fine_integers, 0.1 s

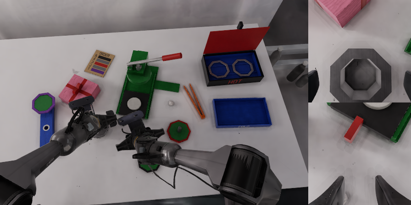R 256 39 44, 47 14 -87, 30 -95 1, 33. L 304 186 71, 41 10 -91, 25 -97 0, 97. Camera -3 0 860, 42 -3 -91, -7 -100 0
25594,3887,4420,-29438,-4523,-7753,3328,30371,18558,7079,-29925,-3724,-6647,9687

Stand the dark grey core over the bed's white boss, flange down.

24630,4800,5036,-29021,-5399,-7758,3420,30375,18555,7074,-29933,-3720,-6634,9823
